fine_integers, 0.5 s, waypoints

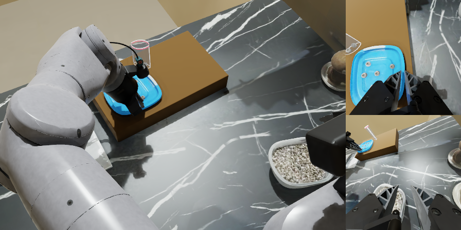R 254 -325 123, 61 24 -76, 3 -96 -28, 27. L 523 30 73, -1 -39 -92, -100 2 0, 7. Camera 0 216 853, 49 -26 -83, -48 -88 0
25398,-32511,12316,-27103,904,-9246,2735,52292,2993,7320,19854,-20162,4018,681

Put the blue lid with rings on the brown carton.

25420,-32493,12337,-27098,898,-9257,2712,52155,3000,7088,19835,-20227,3988,2268
